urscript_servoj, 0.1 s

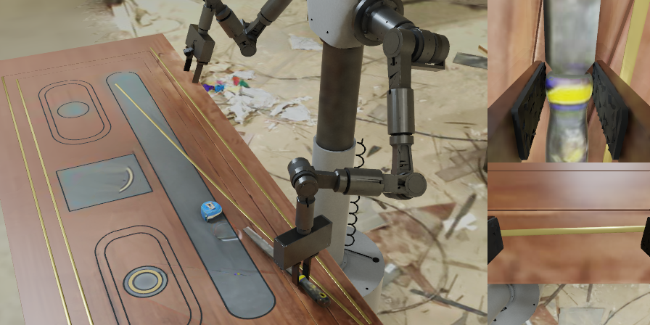R joints 121 -70 -82 -115 22 130 1, 407 -436 122, 30 -1 -95, 0 -100 1, 94. L joints -107 -54 104 -93 -39 100 63, 462 639 23, 0 0 -100, -97 -23 0, 29. Torso joints 400. Base. Camera 1132 1840 1370, -31 -76 -57, -92 38 0
servoj([2.1124, -1.2183, -1.4319, -2.0127, 0.3852, 2.2692, 0.0211]) # right
rq_move(1) # right
servoj([-1.8622, -0.9411, 1.8167, -1.6244, -0.6809, 1.7538, 1.1008]) # left
rq_move(177) # left
set_torso([0.400])
set_base([0.000, 0.000, 0.0000])

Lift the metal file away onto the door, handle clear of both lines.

servoj([-1.9326, -0.9594, 1.8274, -1.6187, -0.6799, 1.8155, 1.0215]) # left
rq_move(255) # left
set_base([0.000, 0.000, 0.0010])
